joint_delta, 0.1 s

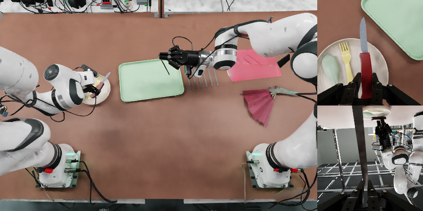R joints 12 31 19 -122 116 102 22, 450 2 264, -1 99 16, -100 -1 1, 11. L joints -141 -6 109 -166 -47 187 50, 363 369 67, 24 -17 -96, -57 -82 1, 27. Camera -97 12 1028, 36 1 -93, 0 -100 -1

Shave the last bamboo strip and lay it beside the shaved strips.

R500500500500500500500489 L500500500500500500502473
